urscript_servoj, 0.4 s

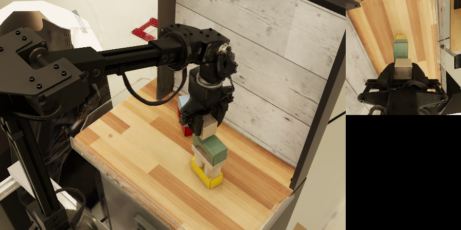R joints -5 0 21 1 70 -82, 283 -23 143, -1 1 -100, -97 25 1, 28. Camera -99 -299 677, 50 45 -74, 67 -74 0
servoj([-0.0903, -0.0010, 0.3635, 0.0247, 1.2152, -1.4239])
rq_move(116)

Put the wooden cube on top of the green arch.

servoj([-0.1205, 0.0047, 0.3775, 0.0248, 1.1818, -1.4486])
rq_move(255)
